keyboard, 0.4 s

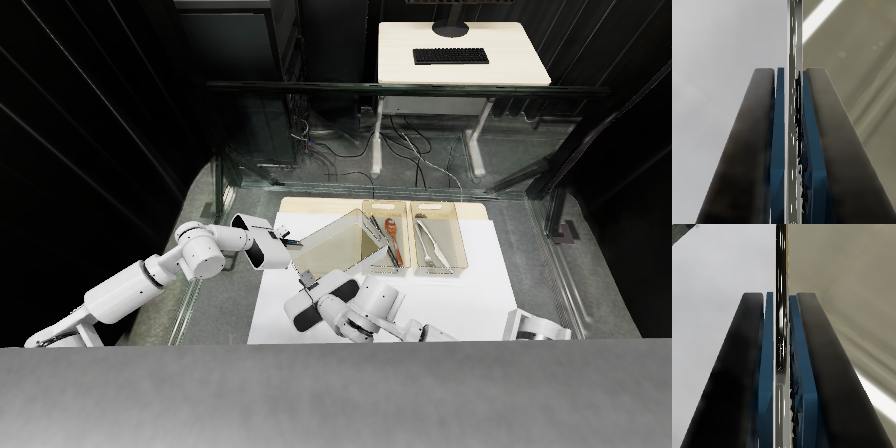R -102 721 307, -39 70 59, 82 -2 57, 3. L -130 723 420, 54 76 36, 56 -1 -83, 3. Base. Camera 887, -2 83 56, 100 3 0

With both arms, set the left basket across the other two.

R> x3 L> x3 B 9 2 -2.4
